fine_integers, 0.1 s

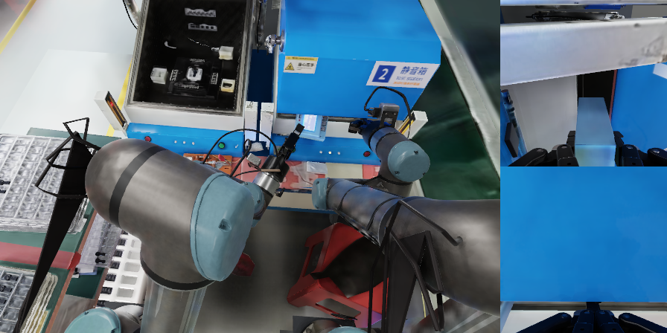R 614 -358 182, 81 1 -59, 1 -100 0, 0. L 582 -165 157, 85 -46 26, -30 -1 95, 41. Camera 41 -38 882, 49 1 -87, 7 -100 2
61443,-35782,18199,-27946,-102,-14299,47,58213,-16549,15728,12343,6140,10347,4117

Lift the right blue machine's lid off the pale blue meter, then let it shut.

61434,-35782,19392,-27831,-94,-14507,32,58191,-16539,15745,12366,6153,10346,91
